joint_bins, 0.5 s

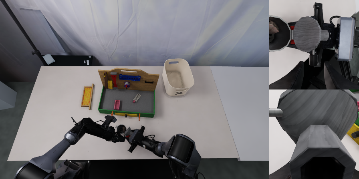R joints 61 109 -19 0 -57 2, 185 18 62, 45 75 -48, 85 -52 -1, 40. L joints -25 79 -37 -57 58 33, 145 55 160, -15 -70 -69, -36 -61 70, 32. Camera -7 -1 988, 48 -3 -88, -2 -100 2

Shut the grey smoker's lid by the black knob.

128 128 128 128 128 128 0 119 134 130 120 117 132 86
